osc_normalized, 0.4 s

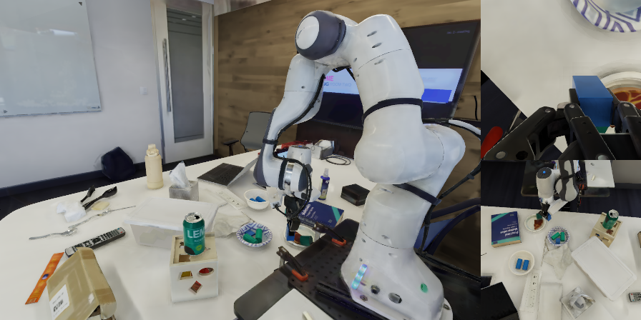R 326 -122 90, -1 -2 -100, 74 -67 1, 29. Camera -100 559 650, 69 -64 -34, -67 -74 4

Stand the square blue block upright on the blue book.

[0.159, -0.313, 0.063, 0.000, 0.000, 0.000, 1.00]
